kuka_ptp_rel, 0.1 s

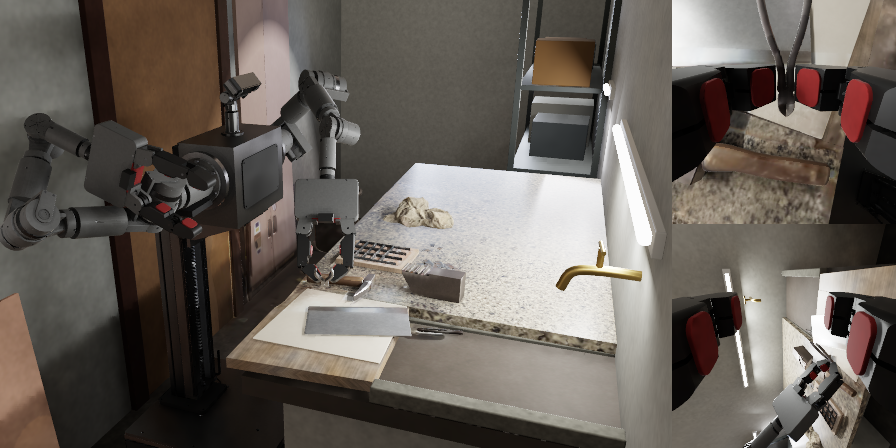R joints 147 23 151 115 137 -117 -37, 182 -498 340, 93 2 -36, -36 2 -93, 106. L joints 143 -115 -124 -59 -8 -38 -139, 377 -209 58, 17 -52 -84, -97 -26 -4, 3. Camera 936 -1679 798, -32 88 -34, 94 34 0

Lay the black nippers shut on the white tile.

L: PTP_REL {A1 0.55, A2 0.03, A3 -0.41, A4 -0.33, A5 1.05, A6 1.13, A7 -0.93}
L: GRIP(0.0)
